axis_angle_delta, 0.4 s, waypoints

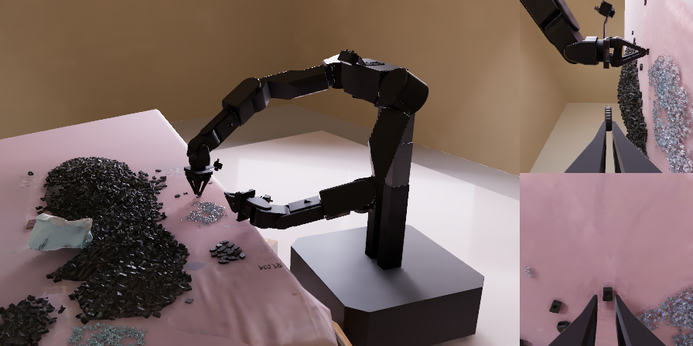R 599 -182 20, 6 3 -100, -35 93 1, 17. L 547 41 85, 41 -90 11, 9 -8 -99, 6. Camera 1043 1681 791, -33 -88 -34, -94 35 0

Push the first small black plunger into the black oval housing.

right position: 0.1 0.4 0.5; rotation: 0.09 -0.62 0.78 0.8; gripper: 1.8
left position: 0.0 -0.3 0.1; rotation: -0.94 -0.33 0.00 0.3; gripper: 0.0
